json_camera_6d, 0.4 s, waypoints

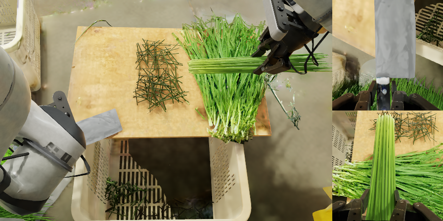R 237 -122 859, -44 43 79, -2 -88 47, 45. L -313 71 867, -14 22 97, 39 91 -15, 29. Camera 863, 2 -47 -88
{"right": {"position": [0.237, -0.122, 0.859], "rotation": [-0.899, -0.191, -0.393, -0.018, -0.882, 0.470], "gripper": 0.045}, "left": {"position": [-0.313, 0.071, 0.867], "rotation": [0.911, -0.354, 0.213, 0.388, 0.909, -0.152], "gripper": 0.029}}

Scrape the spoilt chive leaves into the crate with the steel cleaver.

{"right": {"position": [0.237, -0.122, 0.859], "rotation": [-0.899, -0.192, -0.393, -0.017, -0.882, 0.471], "gripper": 0.005}, "left": {"position": [-0.317, -0.003, 0.901], "rotation": [0.978, -0.171, 0.119, 0.181, 0.980, -0.078], "gripper": 0.000}}
